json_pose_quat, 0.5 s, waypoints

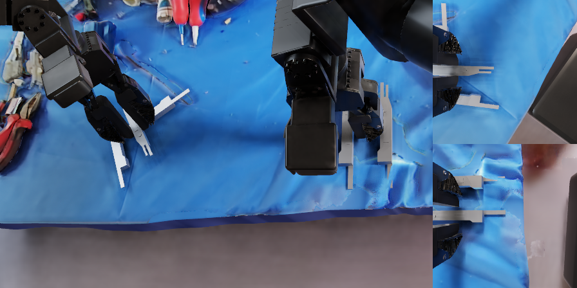R 471 -52 18, -1 1 -100, -5 100 1, 24. L 476 265 29, -24 -14 -96, -59 81 3, 14. Camera 157 -195 708, 36 40 -84, 16 -92 -36
{"right": {"position": [0.471, -0.052, 0.018], "rotation": [0.004, 0.025, -1.000, -0.003], "gripper": 0.024}, "left": {"position": [0.476, 0.265, 0.029], "rotation": [0.136, 0.308, -0.941, 0.028], "gripper": 0.014}}

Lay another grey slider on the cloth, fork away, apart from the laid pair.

{"right": {"position": [0.473, -0.051, 0.045], "rotation": [0.001, 0.024, -1.000, -0.004], "gripper": 0.025}, "left": {"position": [0.478, 0.266, 0.053], "rotation": [0.134, 0.309, -0.941, 0.028], "gripper": 0.000}}
